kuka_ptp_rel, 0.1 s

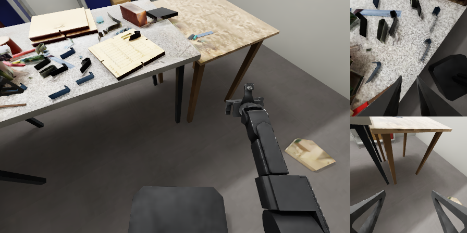R joints -6 9 1 -85 0 0 34, 610 -267 -50, 84 -8 -53, 1 -99 15, 100. L joints 33 -56 0 45 50 -62 -69, 555 588 85, 41 -21 -89, -45 -89 0, 32. Torso joints 40. Base. Camera 217 26 468, 51 0 -86, 1 -100 1

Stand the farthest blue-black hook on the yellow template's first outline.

R: GRIP(99.4)
L: GRIP(32.0)
SET_base({forward 4.3, left 0.8, turn_left -0.56})
